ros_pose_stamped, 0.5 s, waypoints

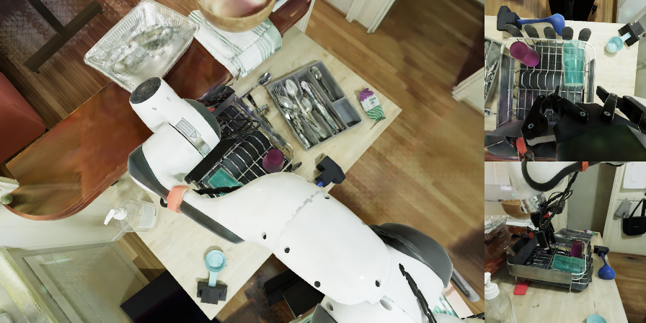R 636 216 190, -31 -11 -94, -32 95 0, 84. Camera 442 217 915, 23 -13 -97, -49 -87 0
pose: {position: {x: 0.6358, y: 0.2162, z: 0.1904}, orientation: {x: 0.160, y: -0.973, z: 0.029, w: 0.163}}
gripper: {position: 0.0843}

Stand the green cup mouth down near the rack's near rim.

pose: {position: {x: 0.6062, y: 0.2055, z: 0.1148}, orientation: {x: 0.164, y: -0.971, z: 0.029, w: 0.170}}
gripper: {position: 0.0841}
